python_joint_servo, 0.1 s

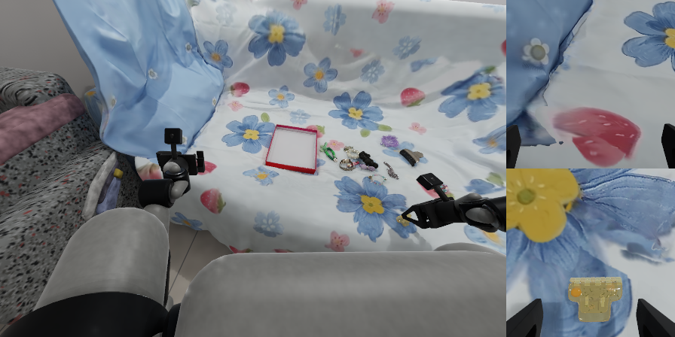R joints 44 61 53 -128 34 59 -41, 369 -450 80, 45 13 -88, 26 -97 0, 58. L joints 23 19 14 -141 17 46 -2, 540 272 181, 93 1 -37, 1 -100 0, 89. Torso joints 302. Base. Camera 60 62 617, 69 -1 -72, -1 -100 1
right.servo_j([0.768, 1.056, 0.925, -2.229, 0.586, 1.030, -0.715])
right.gripper.move(0.058)
left.servo_j([0.401, 0.326, 0.243, -2.454, 0.297, 0.811, -0.040])
left.gripper.move(0.089)
torso.move(0.302)
base.move(0.000, 0.000, 0.000)

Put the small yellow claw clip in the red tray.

right.servo_j([0.765, 1.055, 0.907, -2.220, 0.582, 1.016, -0.707])
